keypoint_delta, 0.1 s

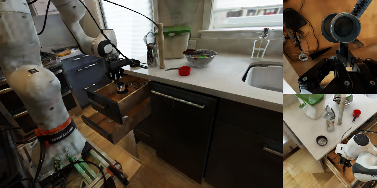R -229 401 897, -8 99 13, -83 0 -56, 18. Camera 365, -6 51 86, 99 13 0

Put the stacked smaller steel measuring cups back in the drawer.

R497499511482499495510498515
